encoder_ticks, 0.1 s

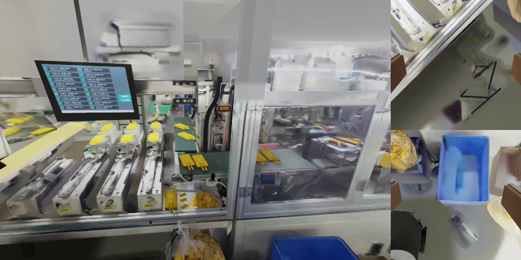R joints 115 35 -30 -114 -35 -109 -125, 243 -537 620, 56 2 -83, 3 -100 0, 74. L joints -23 54 -44 -112 -97 127 -36, 495 460 556, 55 -1 -84, -53 -77 -34, 74. Torso joints 479. Base. Head 0 19. Camera 115 -1 749, 94 0 -33, 0 -100 1
3354,2447,1703,754,1653,812,628,74,1782,2660,1551,778,941,3496,1642,74,479,0,0,2048,2048,2263

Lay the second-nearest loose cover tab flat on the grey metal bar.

3354,2447,1703,754,1653,812,628,74,1782,2660,1551,778,941,3496,1642,74,479,9,1,2036,2048,2263
